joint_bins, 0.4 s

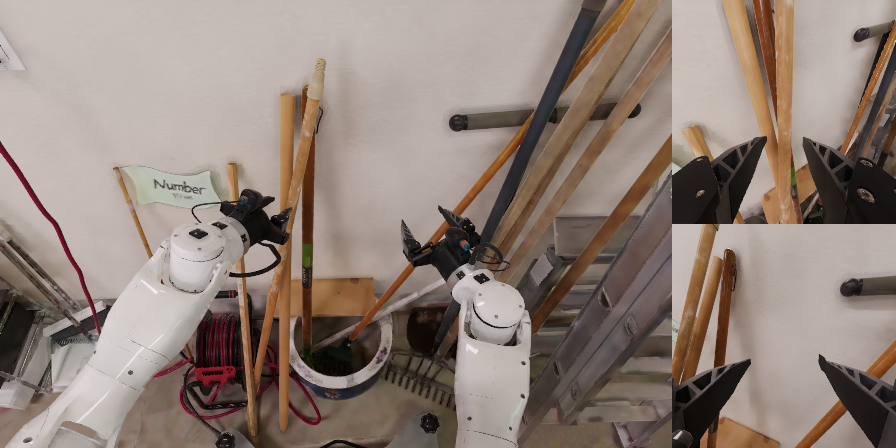R joints -83 -95 110 -90 -15 7 36, 590 -229 876, 96 25 -10, 26 -96 5, 88. L joints 54 -58 -50 -84 -38 30 -6, 630 75 906, 76 -49 -42, -58 -81 -9, 48. Camera 67 7 1551, 62 -6 -78, -9 -100 0

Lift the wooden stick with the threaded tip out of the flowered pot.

128 128 128 128 128 128 128 254 107 100 141 179 139 110 121 137
